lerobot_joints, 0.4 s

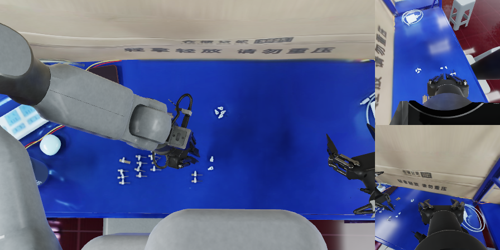R joints 43 -62 -105 139 41 -20 -16, 299 -335 198, 79 20 -57, 26 -97 2, 89. L joints -36 -73 114 -111 -65 18 4, 257 -19 35, -12 -39 -91, -96 27 1, 12. Camera 109 2 1301, 18 0 -98, 1 -100 0
{"right_j1.pos": 43.5, "right_j2.pos": -62.0, "right_j3.pos": -105.4, "right_j4.pos": 139.0, "right_j5.pos": 41.0, "right_j6.pos": -20.1, "right_j7.pos": -16.5, "right_grip.pos": 100, "left_j1.pos": -36.1, "left_j2.pos": -73.1, "left_j3.pos": 114.1, "left_j4.pos": -111.3, "left_j5.pos": -65.3, "left_j6.pos": 17.7, "left_j7.pos": 4.1, "left_grip.pos": 13}

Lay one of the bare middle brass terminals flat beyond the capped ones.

{"right_j1.pos": 43.5, "right_j2.pos": -62.0, "right_j3.pos": -105.4, "right_j4.pos": 139.0, "right_j5.pos": 41.0, "right_j6.pos": -20.1, "right_j7.pos": -16.5, "right_grip.pos": 100, "left_j1.pos": -39.4, "left_j2.pos": -75.5, "left_j3.pos": 116.5, "left_j4.pos": -103.5, "left_j5.pos": -47.5, "left_j6.pos": 7.1, "left_j7.pos": 22.0, "left_grip.pos": 13}
